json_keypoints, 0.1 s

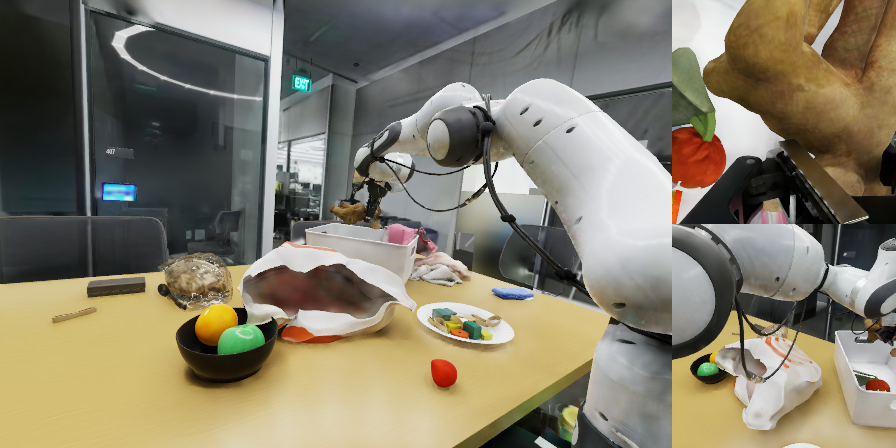R 726 -500 223, 46 -29 -84, 45 -73 51, 51. Camera 94 477 339, 62 -77 -13, -77 -63 8
{"arm": {"points": [671.2, -465.2, 323.4, 710.2, -474.4, 204.9, 742.4, -526.5, 240.8]}}

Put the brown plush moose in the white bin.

{"arm": {"points": [680.4, -477.6, 270.9, 733.4, -505.4, 165.6, 744.9, -530.6, 183.1]}}
